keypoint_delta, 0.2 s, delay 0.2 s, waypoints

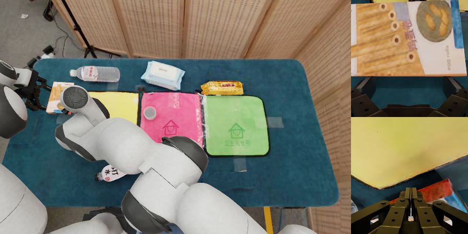R -451 806 389, -46 82 34, -58 2 -81, 1. L -571 805 406, 27 96 1, -2 2 -100, 85. Camera 850, 0 93 37, 100 0 0

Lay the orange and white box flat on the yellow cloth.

R542473461493500493498499500 L566490458509493493510499494
